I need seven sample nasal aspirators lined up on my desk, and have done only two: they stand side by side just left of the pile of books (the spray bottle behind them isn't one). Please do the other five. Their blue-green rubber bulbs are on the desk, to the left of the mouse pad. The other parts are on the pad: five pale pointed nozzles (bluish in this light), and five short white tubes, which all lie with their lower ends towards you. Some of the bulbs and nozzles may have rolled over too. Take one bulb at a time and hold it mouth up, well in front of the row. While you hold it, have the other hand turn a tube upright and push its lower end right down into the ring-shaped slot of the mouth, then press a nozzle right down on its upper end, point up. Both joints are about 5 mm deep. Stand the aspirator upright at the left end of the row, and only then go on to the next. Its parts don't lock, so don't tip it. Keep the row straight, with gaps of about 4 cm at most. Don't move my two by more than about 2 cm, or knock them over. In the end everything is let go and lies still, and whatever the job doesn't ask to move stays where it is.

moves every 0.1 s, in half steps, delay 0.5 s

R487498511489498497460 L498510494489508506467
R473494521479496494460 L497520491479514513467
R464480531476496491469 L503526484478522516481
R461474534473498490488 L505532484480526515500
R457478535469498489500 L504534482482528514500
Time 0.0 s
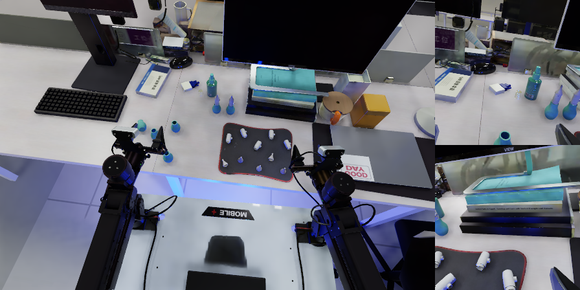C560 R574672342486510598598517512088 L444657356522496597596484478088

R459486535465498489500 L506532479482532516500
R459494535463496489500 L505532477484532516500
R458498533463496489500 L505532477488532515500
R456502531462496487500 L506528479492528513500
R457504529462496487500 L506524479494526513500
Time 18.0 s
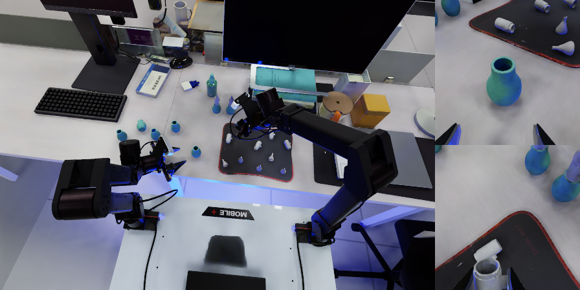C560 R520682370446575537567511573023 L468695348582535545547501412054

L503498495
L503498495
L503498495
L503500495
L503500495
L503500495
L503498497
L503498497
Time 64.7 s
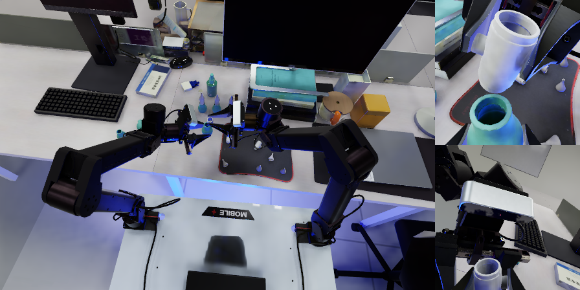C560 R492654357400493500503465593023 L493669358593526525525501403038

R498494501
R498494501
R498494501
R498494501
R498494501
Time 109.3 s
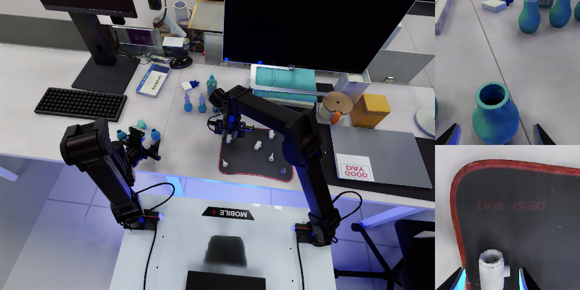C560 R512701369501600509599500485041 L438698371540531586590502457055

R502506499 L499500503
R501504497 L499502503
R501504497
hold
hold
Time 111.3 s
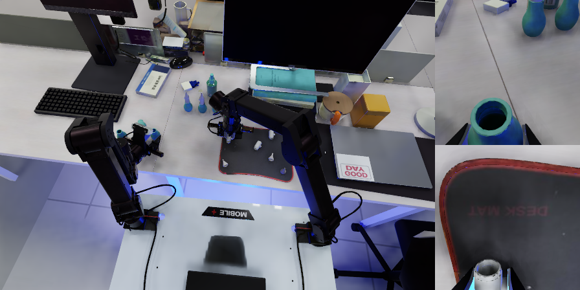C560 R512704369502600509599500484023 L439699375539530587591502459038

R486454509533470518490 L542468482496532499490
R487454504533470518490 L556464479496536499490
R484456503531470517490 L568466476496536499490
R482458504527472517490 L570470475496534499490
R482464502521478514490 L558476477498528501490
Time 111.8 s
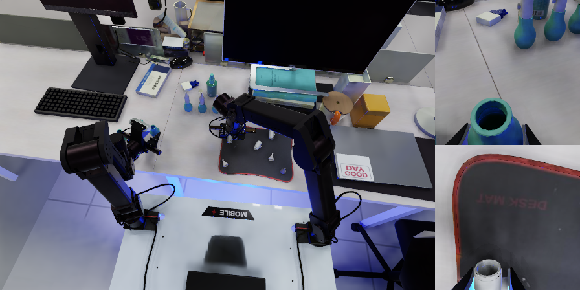C560 R513700367493598520600507497023 L441693375546529584587503451038

R484464501521480512490 L560476478498526501490
R485462499521478514490 L566474478500528500490
R484462497521478514490 L565474479500526500490
R483460499521478514490 L565474479500526500490
R483458499523478513490 L567472480500526500490
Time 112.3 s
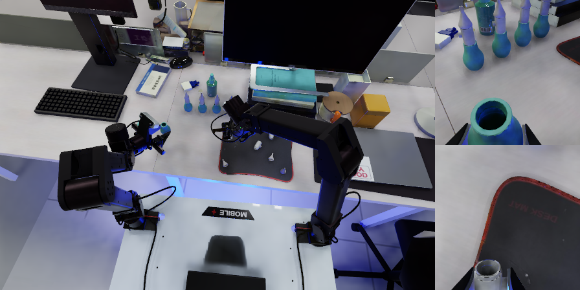C560 R512693367476590537596517520023 L454684371566530569572502431038

R483458499523478513490 L565474481500524500490
R483458499524478515490 L563472481500524500490
R482458497524476515490 L565470481498526501490
R484456497521478514490 L561470482500524500490
R482450496527474517490 L555476482501524502490
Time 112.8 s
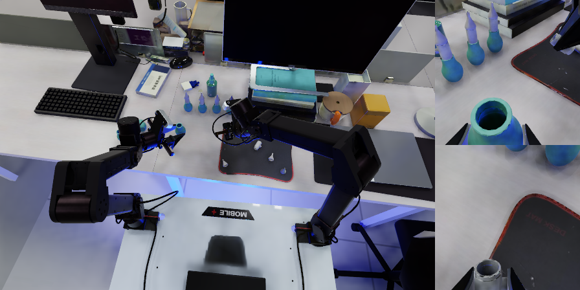C560 R511687366463581546591520537023 L470678365579530553555501417038

R480446492529470518490 L551474483501522502490
R476442491533468518490 L540478487501518502490
R476440491534468520490 L527484491500514500490
R478440490534468520490 L515492493500508500490
R477440489534468520490 L508492493500506500490
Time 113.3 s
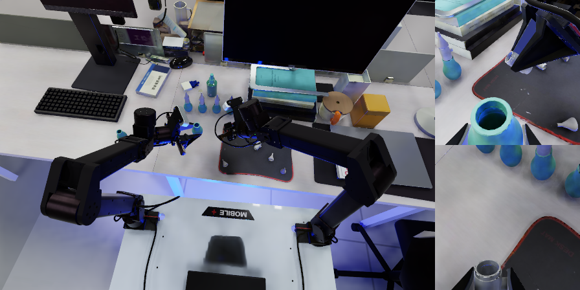C560 R509680365449569551582521554023 L486672361589530535537501407038

R477442489534466520490 L505492496
R477444487536466520490 L503492497
R476446485535466518490 L503494497
R476446485535468518490 L501494497
R478450484536468520490 L501494497
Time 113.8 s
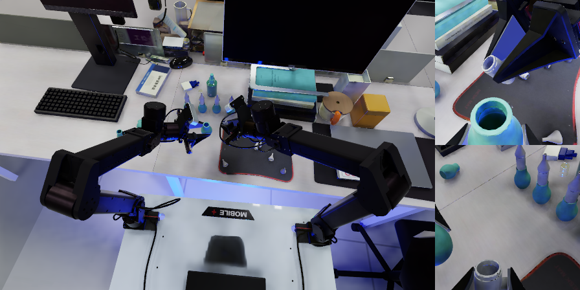C560 R506670363430550550565516575023 L493669359591531526527501404038

R478456484534466520490 L501494497
R477462482533466518490 L501494497
R477464482535466518490 L501494497
R477470482535468518490 L502494499
R479472482533468518490 L502494499
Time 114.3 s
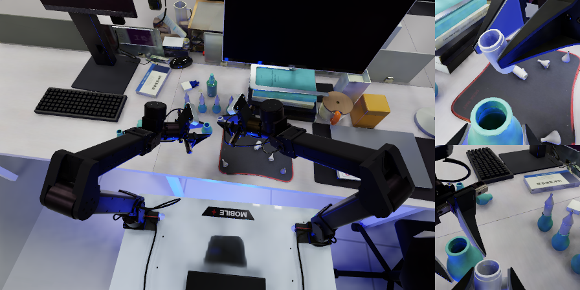C560 R502661361413528541544503590023 L493669358592531525526501404038

R485476486525478513490
R488478489523480513490
R486482490525478513490
R486486490523478513490
R486486490523480511490
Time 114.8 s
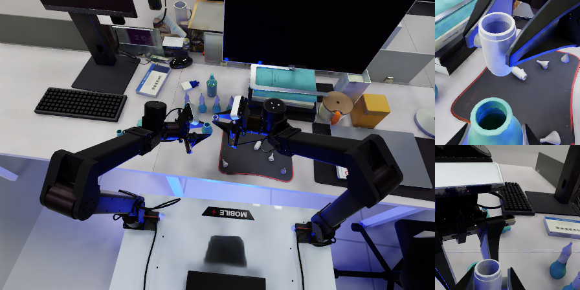C560 R497656359403509523522486597023 L493668358592531525526501403038

R488488489523482511490
R491492490520484510490
R493492492515488508490
R496490495513492506490
R499492496508494504490
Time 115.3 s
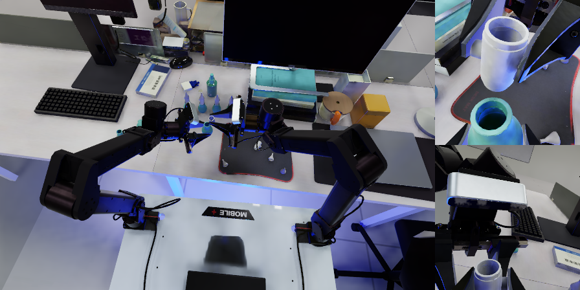C560 R493654358400498509509473596023 L493668358592531525526501403038

R499494496505496503490
R499494498
R499494498
R499494498
R499494498
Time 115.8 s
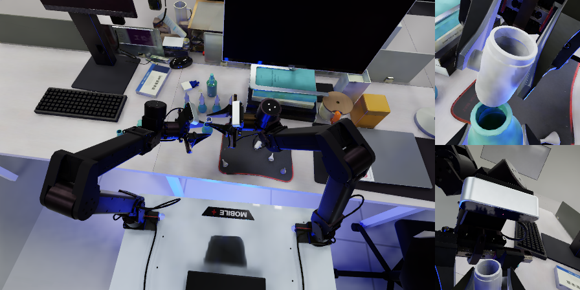C560 R491654357400492500503465593023 L493668358592531525525501403038

R499494498
R499494498
R501494496
R501496497
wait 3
R496502499504500499490
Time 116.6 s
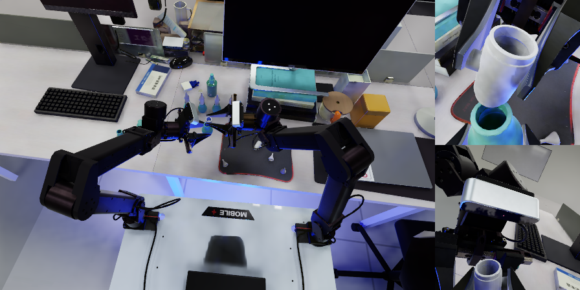C560 R491654357400491499502463593023 L493668358592531525525501403038

R491506499
R487510500505500496490
R490512501
R494510502
R496506501
hold
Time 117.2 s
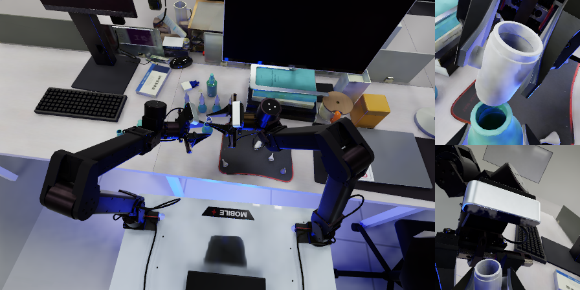C560 R491654357400491498502462592023 L493668358592531525525501403038

hold
hold
hold
hold
hold
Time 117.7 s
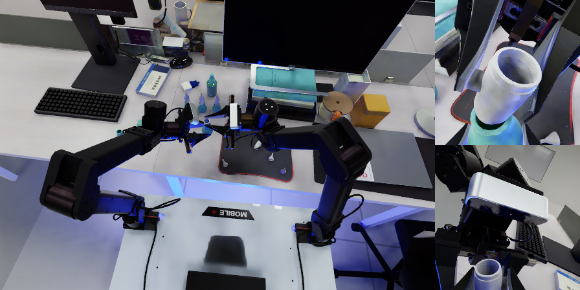C560 R490655357400493498501460592023 L493668358592531525525501403038

hold
R500504500
R500506500
R500504500
R502504499
R501504497
R500504494
R501504491
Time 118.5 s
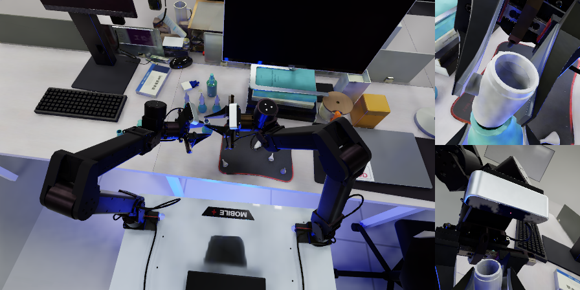C560 R490656357400493498501460592023 L493668358592531525525501403038

R501504491
R501506491
R502508493
R501508496485496499490
R500508500470494499490
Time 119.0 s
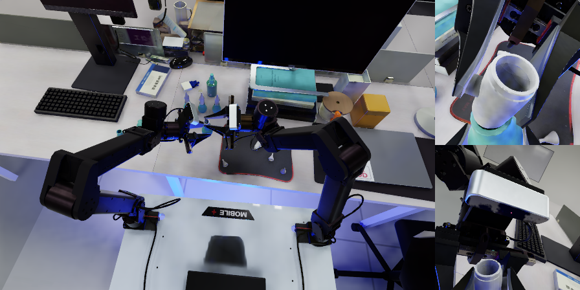C560 R490656357400492499502460591023 L493668358592531524525501403038

R501508504460494499490
R501508504455494498490
R501510504455492498490
R499510504455492498490
R501510502470494499490
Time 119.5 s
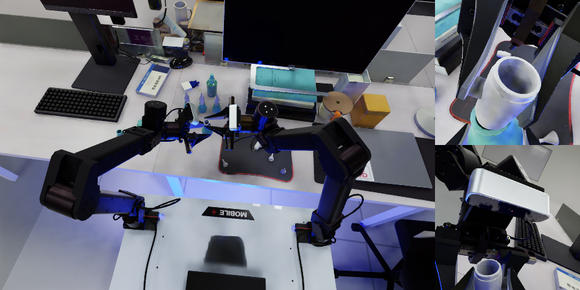C560 R490656357400492500502463593023 L493668358592531524525501403038

R500510500485496499490
R500510500495498497490
R500510500
R500504500
R502498499
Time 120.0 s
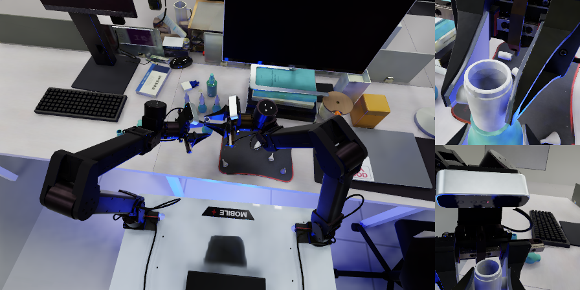C560 R490657358400492499500493600023 L493668358592531525525502403038

hold
hold
hold
hold
hold
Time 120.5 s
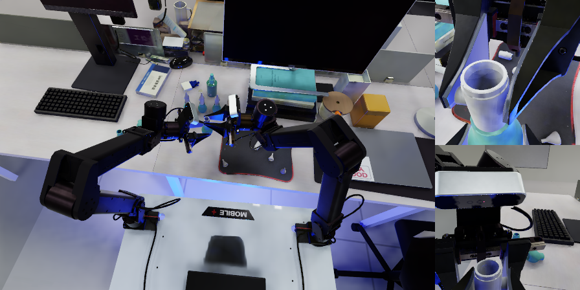C560 R489658358400492499499496600023 L493668359592531525526502403038

hold
hold
R500500500500498500515
R500500500500500500515
R500500500500500500512
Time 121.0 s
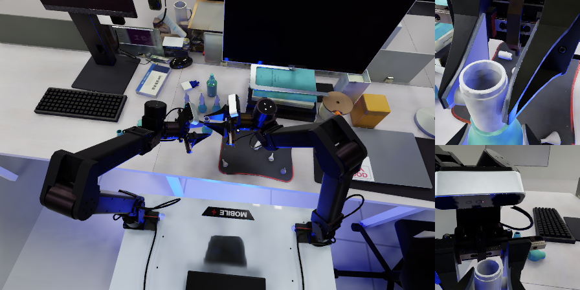C560 R490658358400493499499497600023 L493668358592531525526502403038

L497504503
L497502503
L499502503
L499504503
R521500499 L497504503
R544502500 L497504503
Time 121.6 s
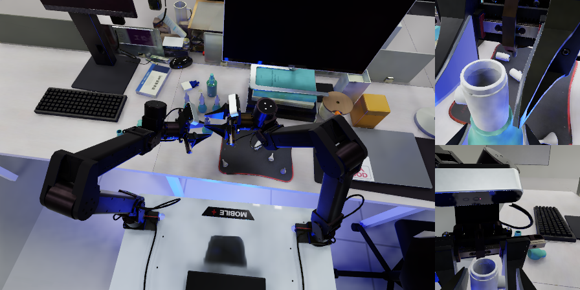C560 R490658358400493498498498600037 L494668358592530524524501403038

R565504498497506492500 L497504503
R570504496493514485500 L497504503
R568514490491518480500 L497504503
R568528488488522477500 L497504503
R548526493490516482500 L497504503
R547530489492516482500 L497504503
R555536482491518480500 L499504503
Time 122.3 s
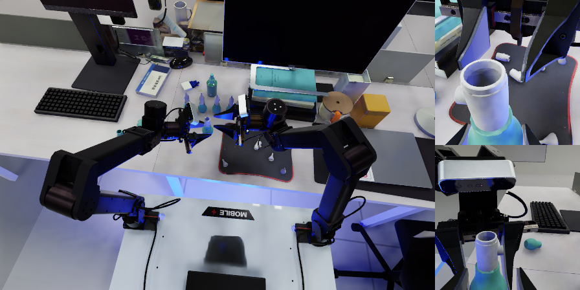C560 R499658358400496502502499600037 L494667358592530524524502403038

R555532482492518482500 L499504503
R555536482491518480500
R558540477489520480500
R559542474489520480500
R558544472489518480500
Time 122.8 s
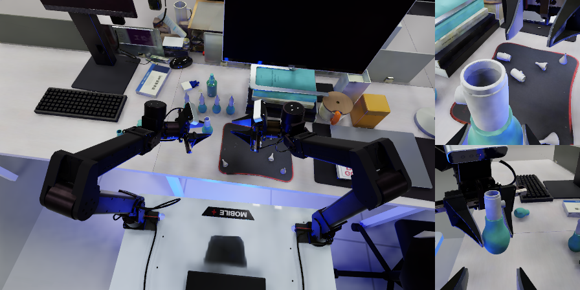C560 R514662355402512516516505599037 L494667358592530524525502403038

R558544470489518478500
R559546468489518478500
R537532479493510485500
R537532479491510486500
R548536474492514484500
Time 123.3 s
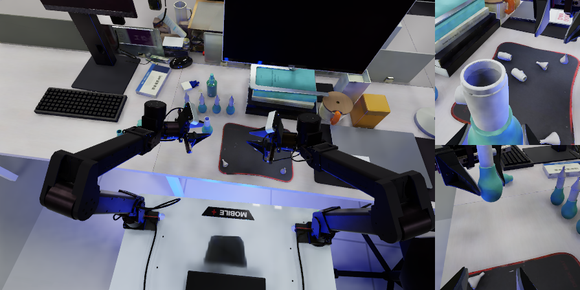C560 R528670349409528529533507594037 L493668358592530524525502403038

R558544466489518480500
R539532477491512486500
R539532477491510486500
R549538471491514484500
R558546464487518481500
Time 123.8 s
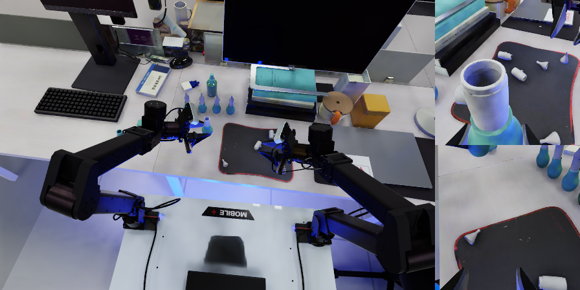C560 R540677343417542538545507589037 L493668358592531525525502403038

R536532475490510489500
R537528477492510488500
R542528475491512486500
R542532474489512487500
R534530476490508489500
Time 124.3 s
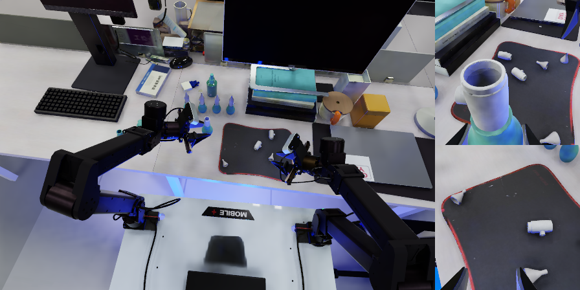C560 R552684336429554546557505582037 L493668358592531525525501403038

R523522482493506492500
R518516486496504493500
R516514486496504493500
R515514489494504496500
R513512489494504496500
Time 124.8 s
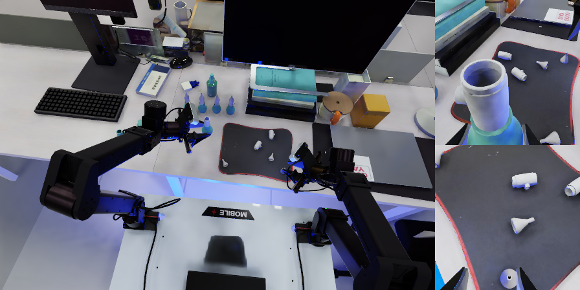C560 R562690331440563549565503576037 L493668358592531525525501403038

R511512490495504497500
R511512490495504497500
R510510491495502497500
R508508491
R504506492
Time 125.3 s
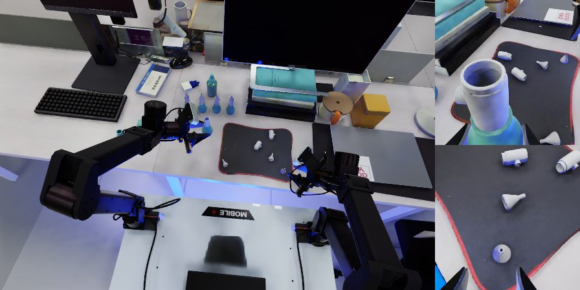C560 R566692329447567551569500572037 L493668358592531525525501403038

R500504494
R496502495
R497502497
R497502497
R495502497
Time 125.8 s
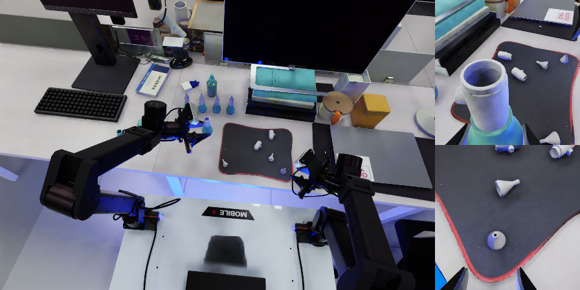C560 R569694328450570551571498571037 L493668358592531525525501403038

R495500497
R495500497
R495500497
R497502497
R497502497
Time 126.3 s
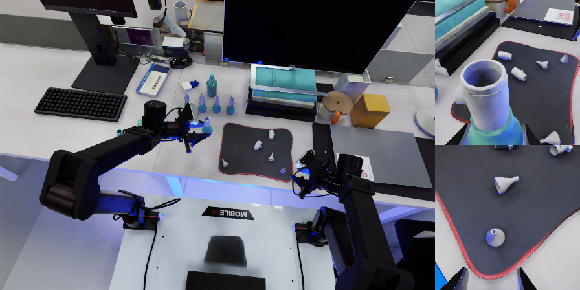C560 R570694327450570551571498571037 L493668358592531525525501403038

R495500497
R495500497
R486516509
R477528518
R487522517
R490516520
R487520517
R487520517
R492512513
R493510511
R492512509
R492512509
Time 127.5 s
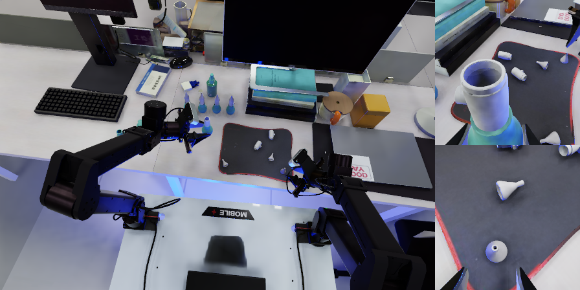C560 R566699330449570550570499572037 L493668358592531525525501403038

R492510509
R494510506
R494508506
R496506506
R497504503
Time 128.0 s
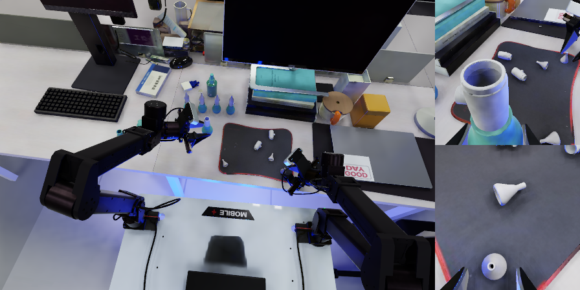C560 R564703333449570550570500572037 L493668358592531525525501403038

R498504501
R497504499
hold
hold
hold
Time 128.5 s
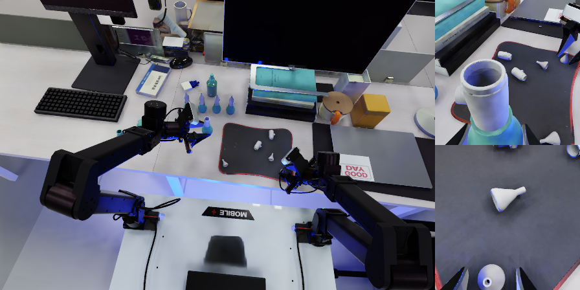C560 R563704334450570550570499571037 L493668358592531525525501403038

R499502498498502501463
R499502498498502501463
R500500500498502501478
R500500500500500500481
R500500500500500500481
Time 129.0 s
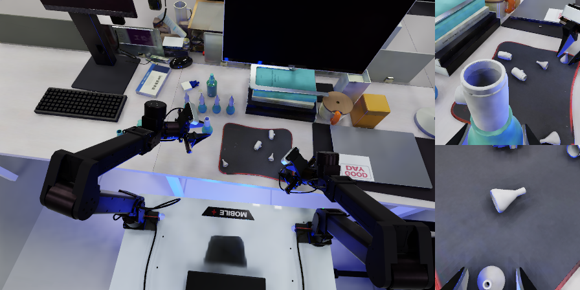C560 R562704335450570550570499571037 L493668358592531525525501403038

R500500500500500500481
R492468503504486499490
R485436505509472495490
R465414509511460494490
R452414507509458495490
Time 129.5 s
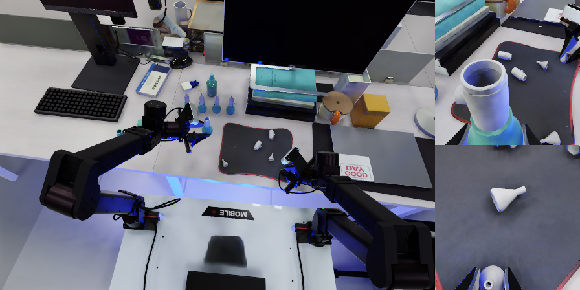C560 R562704334450570550571500571020 L493668358592531525525501403038

R439416512509460495490
R432418516509462497490
R429422521509464495490
R428424524508466493490
R424428525508468493490
R424430525509468495490
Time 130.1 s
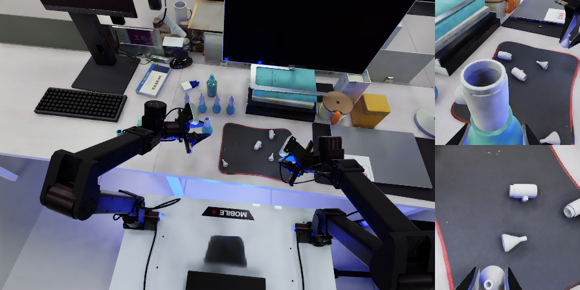C560 R556688339442569543552491585020 L493668358592531525525501403038

R422434526509468495490
R418436527510468492490
R416440526510468492490
R415442524510466492490
R423456517508468493490
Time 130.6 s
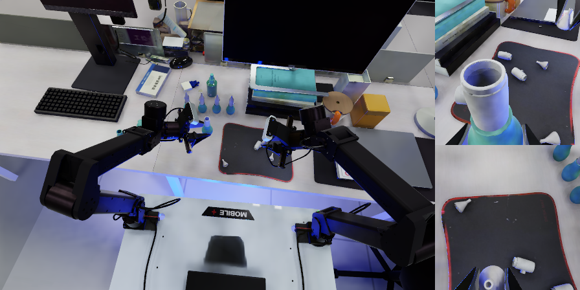C560 R538668346433568531525482595020 L493668358592531525525501403038

R432468512508470493490
R442474509507474496490
R444482504509474495490
R448488500507474496490
R453492499507478496490
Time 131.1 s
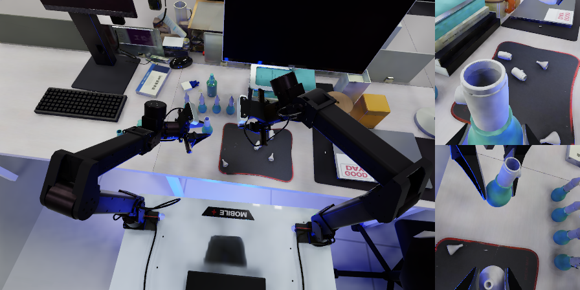C560 R516653354430569518498473596020 L493668358592531525525501403038

R468494498503484497490
R475496496503486497490
R477500495504486499490
R479502492504486499490
R483500493502488499490
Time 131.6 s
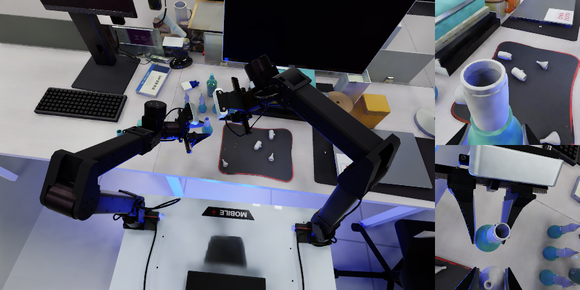C560 R501648357429570508477467592020 L493668358592531525525501403038

R487498494502490499490
R487500494502492499490
R485502492502490499490
R487502494500492500490
R494502494
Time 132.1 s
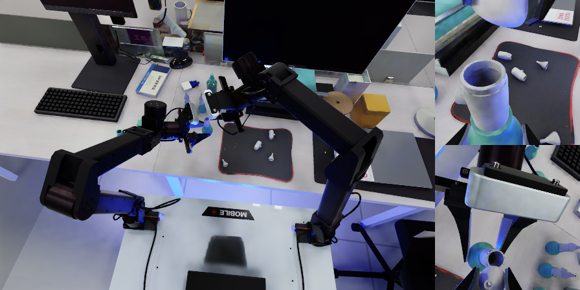C560 R495648357430572503468465588020 L493668358592531525525501403038

R496498493500496500490
R496496493
R498498494
R499498498
hold
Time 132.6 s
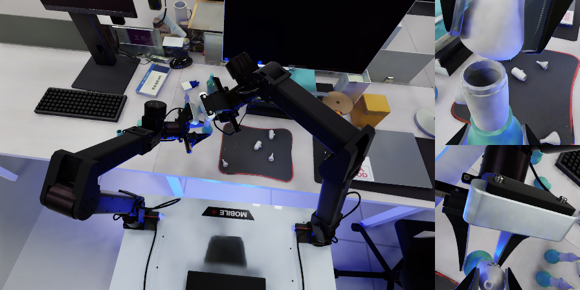C560 R492649357431572501463464585020 L493668358592531525525501403038

hold
R501498496
R501498496
hold
R501496497
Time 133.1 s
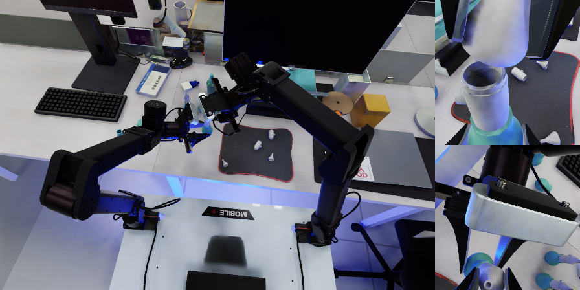C560 R492649357431572500462463585020 L493668358592531525525501403038

R501498497
hold
R499496498
hold
R497502499
R498508501
R498510501
R498506501
R498504501
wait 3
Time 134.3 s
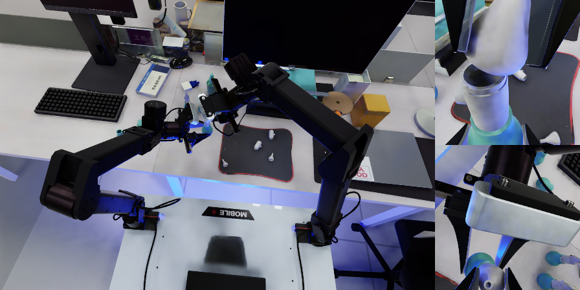C560 R492650357431573500462464585020 L493668358592531525525501403038

hold
hold
hold
R500498500
R500500500
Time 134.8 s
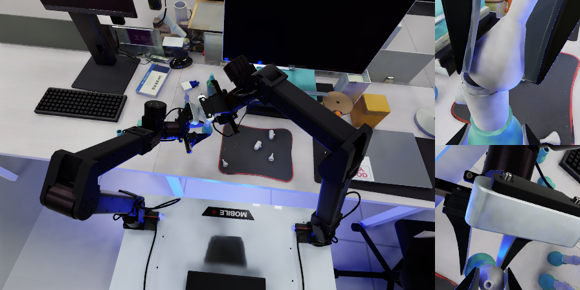C560 R491652357431573500461464585020 L493668358592531525525501403038

R501500502
R499500504
R498500507
R498500507
R497504505
R497504505
R499506503
R501508502
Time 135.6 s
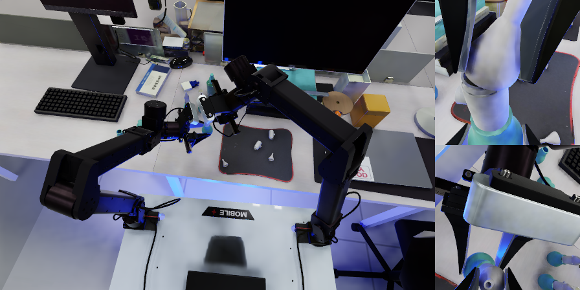C560 R492652357431572500462463585020 L493668358592531525525501403038

R499508503487510498490
R499506503477522499490
R498506501470530499490
R501508502468532500490
R499508503468532498490
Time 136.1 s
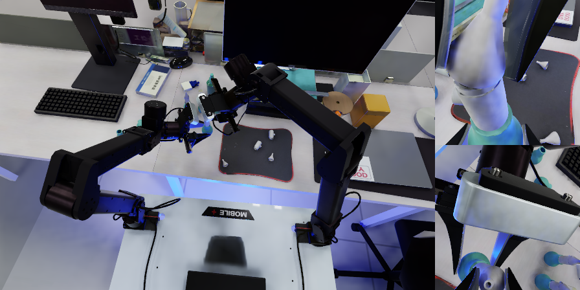C560 R491652358431572500462463585020 L493668358592531525525501403038

R499506504468532498490
R501508504468534498490
R501508504468534500490
R501508504479522499490
R501506504491510499490
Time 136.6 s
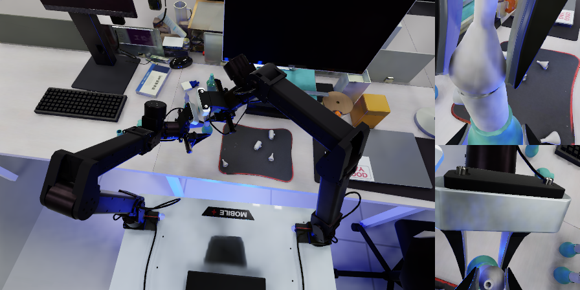C560 R491652358431572500477479595020 L493668358592531525526501403038

R502506499497504497490
R503506497
R501504497
R502500499
hold
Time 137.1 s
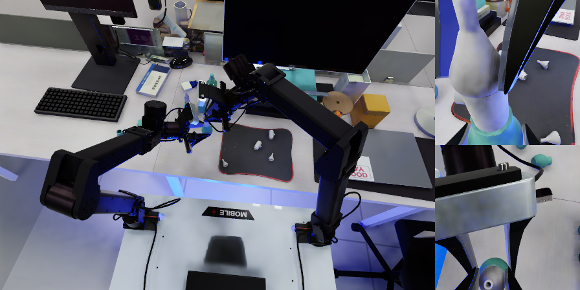C560 R491653358431572500497498600020 L493668358592531525526501403038

hold
hold
hold
hold
hold
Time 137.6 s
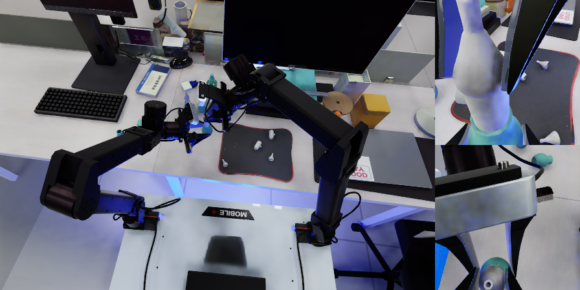C560 R491653358431572499498499600020 L493668358592531525525501403038

hold
R500502500500500500523
R500502500500500500523
R500500500500500500518
hold
